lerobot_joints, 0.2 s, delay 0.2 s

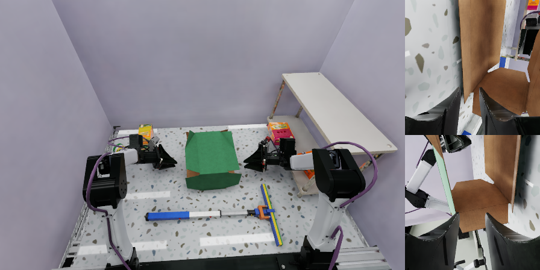R joints -3 117 59 15 -74 51, 384 -160 103, 26 95 -19, -10 -17 -98, 34. L joints 4 123 78 -16 58 -25, 433 181 68, 31 -83 -46, 3 -48 88, 27. Camera -89 68 812, 68 -4 -73, -6 -100 0
{"right_j1.pos": -3.3, "right_j2.pos": 116.6, "right_j3.pos": 58.7, "right_j4.pos": 15.3, "right_j5.pos": -74.3, "right_j6.pos": 50.9, "right_grip.pos": 40, "left_j1.pos": 3.5, "left_j2.pos": 122.8, "left_j3.pos": 77.7, "left_j4.pos": -15.8, "left_j5.pos": 57.8, "left_j6.pos": -24.6, "left_grip.pos": 31}

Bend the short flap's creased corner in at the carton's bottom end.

{"right_j1.pos": -2.4, "right_j2.pos": 112.9, "right_j3.pos": 41.0, "right_j4.pos": 71.1, "right_j5.pos": -71.5, "right_j6.pos": 90.1, "right_grip.pos": 60, "left_j1.pos": 3.5, "left_j2.pos": 122.8, "left_j3.pos": 77.7, "left_j4.pos": -15.8, "left_j5.pos": 57.8, "left_j6.pos": -24.6, "left_grip.pos": 32}
